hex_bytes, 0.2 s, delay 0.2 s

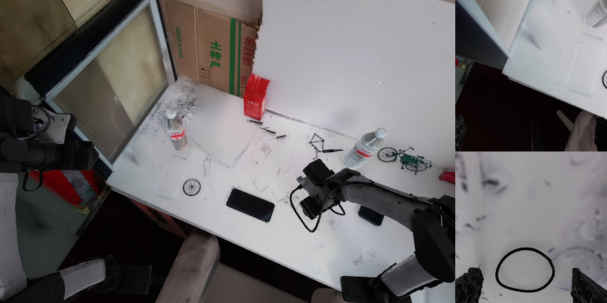R 311 856 236, 0 100 -1, 87 0 49, 65. L -381 551 288, 1 89 46, 100 0 -2, 94. Camera 871, 1 88 48, 100 -1 0

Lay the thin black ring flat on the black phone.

7FC80A834800800800505800800800800800800000
